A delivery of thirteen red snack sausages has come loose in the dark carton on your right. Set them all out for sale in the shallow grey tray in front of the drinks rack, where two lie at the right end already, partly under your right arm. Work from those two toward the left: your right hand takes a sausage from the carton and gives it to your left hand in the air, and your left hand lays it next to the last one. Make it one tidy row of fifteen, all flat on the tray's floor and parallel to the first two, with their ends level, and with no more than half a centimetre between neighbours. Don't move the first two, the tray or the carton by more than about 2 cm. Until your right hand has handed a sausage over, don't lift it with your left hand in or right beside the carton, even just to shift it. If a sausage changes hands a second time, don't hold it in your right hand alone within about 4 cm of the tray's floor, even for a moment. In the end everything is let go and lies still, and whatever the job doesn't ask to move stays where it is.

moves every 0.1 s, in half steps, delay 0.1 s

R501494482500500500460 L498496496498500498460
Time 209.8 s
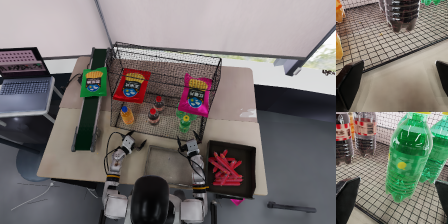C564 R527758344471516594595490531082e541757252 L466773346557527577579506439082e437755264

R502490466500500500460 L496492490496502496460
R508480448498500498469 L491488484494502494471
R513474439496500496488 L487482481494502492490
R516474445490500492500 L489480478492502490500
R516476453485500489500 L491478478492502490500
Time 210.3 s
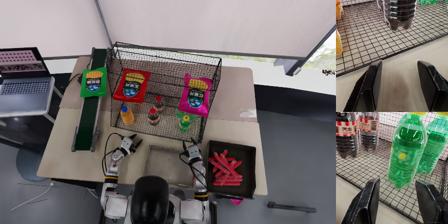C564 R529756334472520594595489530037e543756245 L465772343559529575578502438039e436755262

R518480459481500489500 L495478476492502490500
R522486457479502487500 L495480474494502490500
R526488459477502487500 L497480472494504490500
R530490461477502487500 L499480472492504490500
R534492460477504487500 L501480470492502492500
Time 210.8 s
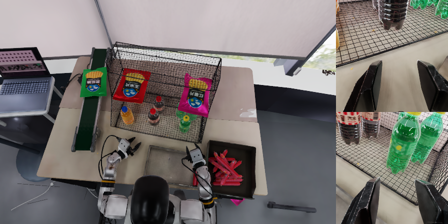C564 R533752325474535590593484533037e549753241 L464769337563530572577493436039e433754258

R536488462477504487500 L503480470492502492500
R536490466479504487500 L503482470494502492500
R537492468479504489500 L503482472494502492500
R537494470481504489500 L505484472494502492500
R539492472481504489500 L505484470494502492500
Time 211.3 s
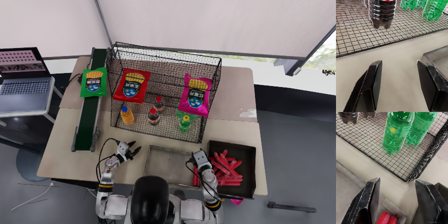C564 R540750317480551584591479535037e556748243 L465765331566530569575485435039e432753253

R548488464475504485500 L507484470494500492500
R560482457471504481500 L507484470494500494500
R545486470479504487500 L505490482
R551488470477504487500 L505492480496502496500
R564490465471506483500 L507492476494502494500
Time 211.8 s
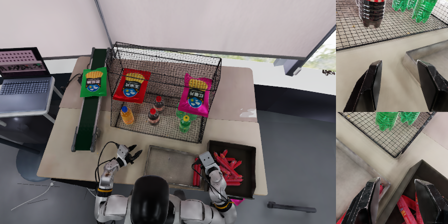C564 R549747310487567573588474540037e566736244 L467762325568530567573479435039e431753249

R580484462469508477500 L509488470494502492500
R578484464469508481500e524402463 L511488469494500492500
R575480471473508483500e516406465 L507492480496500496500
R567476477477506485500 L502496492
R565474481481506483500
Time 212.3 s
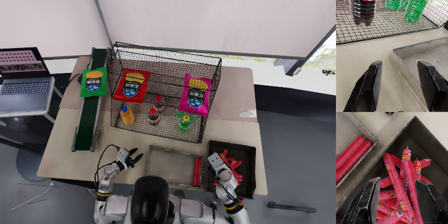C564 R563747300500586551584472546037e572718238 L469760320570530565571475435039e432753246

R573474483481506477500
R554476494491506482500
R550476494493506482500
R548480490489506482500
R551482488487506481500
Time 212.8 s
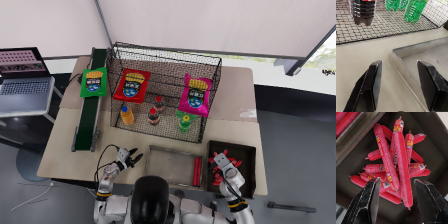C564 R573746295510593536581471551037e572708236 L469760320570530565571474435039e431753246

R540482496493504486500
R536484496495504488500
R532486497495504488500
R532486495495504486500
R530486497495506488500
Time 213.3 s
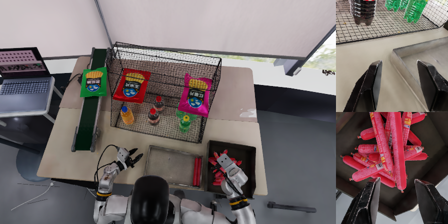C564 R578745291517595526579470554037e572704236 L469760320570530565571474435039e431753246

R530486497495506488500
R530486497495506488500
R528486497497504488500
R522486501502504492500
R518486505504504494500
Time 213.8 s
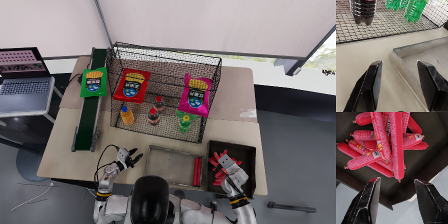C564 R581745289523595520577470556037e572702237 L469760320570530565572474435039e431753246

R516488505504504496500
R514488505504506496500
R514488505504504496500
R514488505506506496500
R512490503504504496500
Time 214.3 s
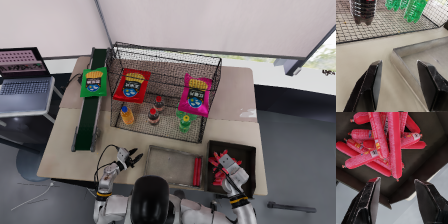C564 R582745289524595520577469556037e572701237 L469760320570530565572474435039e431753246

R508494502
R504496502
hold
hold
hold
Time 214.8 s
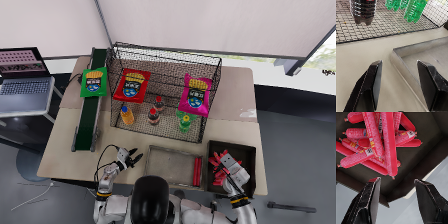C564 R583744290525595521578467554037e571701237 L469760320570530565572474435039e431753246

L506498500500502498500e500500502
L518490501504504496500e500502506
L538478504508510492500e501502514
L562462505513516485500e499502524
L580448504517520479500e499502532
L592440498519522475500e500502536
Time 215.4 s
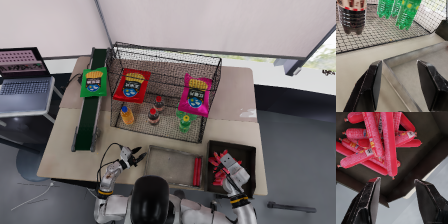C564 R583744290525594521577467554037e571701237 L476756321575523562566474430039e431753249

L600434489517526469500e500500542
L605428479514528465500e500498546
L605428473508528464500e502496550
L602430463502526464500e504494552
L594438458494526464500e504492552
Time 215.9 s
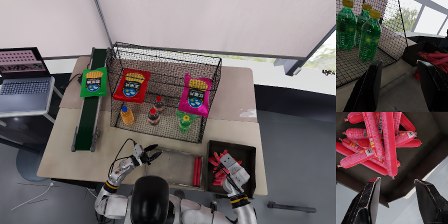C564 R583744290525594521577467554037e571701237 L497741318588498548545470416039e431752259

L586448454486524467500e502488552
L576462456479522471500e504484554
L566480461471518477500e504482552
L556498465465514484500e504480548
L547514472462508492500e504478546
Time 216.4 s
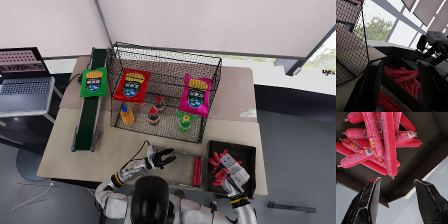C564 R583744290525594521577467554037e571701237 L514732310592485535524451416039e432749271

L537532478458504500500e504478542
L529544483458502508500e504476540
L520556489461498514500e504476536
L512560493463494518500e503478532
L504562496467492520500e503480528
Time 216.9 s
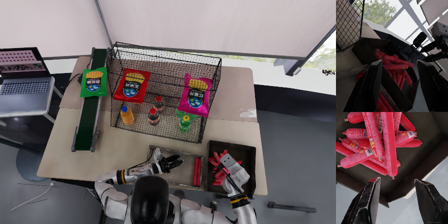C564 R583744290525594521577467554037e571701237 L521741306593500537526429434039e432744280

L498558500473492519500e503480524
L494550502481492517500e503484520
L494536502487494515500e503488514
L496520502492496508500e502492510
L500504504e502494506
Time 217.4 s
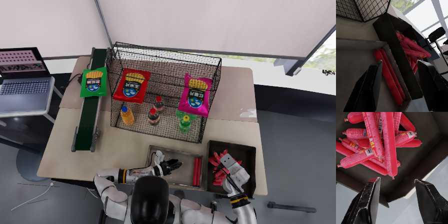C564 R583744290525594521577467554037e571701237 L520754305589521540540423451039e432740284

L502494504
L502490506
L502488506506500498500
L502488506506500498500
L504488506506500498500
L504490504
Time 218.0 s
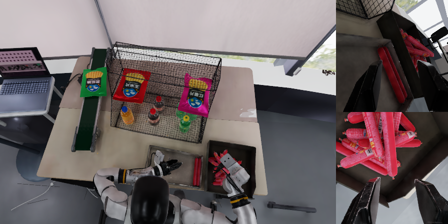C564 R583744290525594521577467554037e571701237 L519755305589523540541422453039e432740285

L502492502
L502494502
L502496502
hold
hold
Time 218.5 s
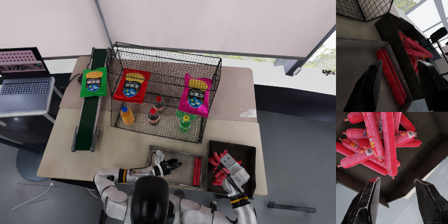C564 R583744290525594521577467554037e571701237 L520754306589521540541423451039e432740285

hold
R506516500496496498500
R510530500494492494500
R514550499488488493500
R514560501486488491500
R512560501486488491500
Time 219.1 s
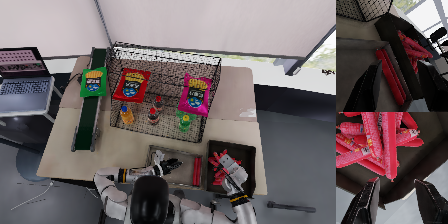C564 R585749290529594518573466559037e572701238 L520754306589521540541423451039e433740285

R510556500488490493500
R510546498492496496500
R508538498
R508530498498502502490
R506526500500500502491
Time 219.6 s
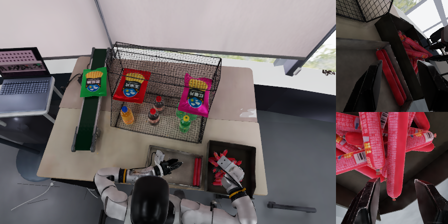C564 R587759291532594514568466565034e572701242 L520754306589521541541423451039e433740285

R504516500500500502489
R500508500500500502493
hold
hold
hold
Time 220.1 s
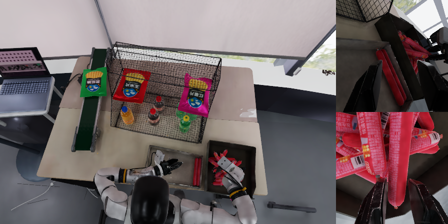C564 R588761291532594515568467565022e572701243 L520754306589521541541423451039e433740285

hold
R500502500500500500485
R500500500500500500485
R500500498498500500492
R500500498498500500492
R500500498500500500492
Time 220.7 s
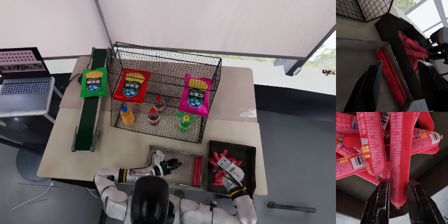C564 R588761291532594515568467565016e572701243 L520754306589521541541423451039e433740285

hold
hold
R500488500
R500474500504500500490
R504460504516500497490
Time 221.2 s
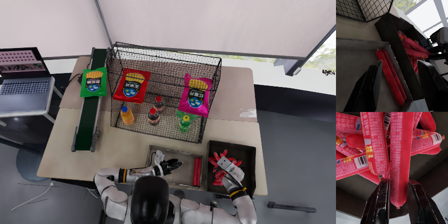C564 R587761291530594514569468565016e572701242 L520754306589521541541423451039e433740285

R504452506526500495490
R504448508532498493490
R502446510532498493490
R502464510522498495490
R500480508510496496490
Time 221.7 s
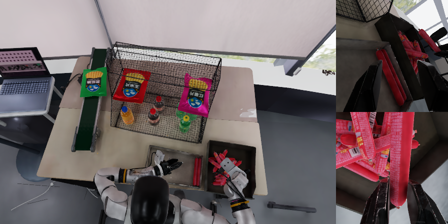C564 R588752291532590531570456557016e571705233 L520754306589521541541423451039e433740285

R502492504
R502494502
R504496500
R504498500
hold
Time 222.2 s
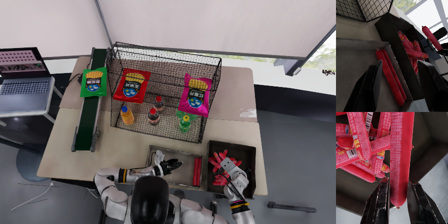C564 R588750292532589533569454556016e571705232 L520754306589521541541423451039e433740285

hold
hold
R492496504502490496490 L498498500
R484494509504480496490 L496498500
R473490515506468492490 L492496502
R465488520508460492490 L492494502
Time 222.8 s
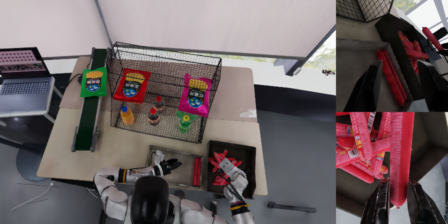C564 R587750292532587537563452560016e570705230 L519754306589521541541423451039e432740285

R459490522508454490490 L492494502
R457490522508454490490 L492494500500500498500
R455492524506454490490 L492496500
R453494526506454490490 L492494500500498498500
R451496524506454492490 L494496500
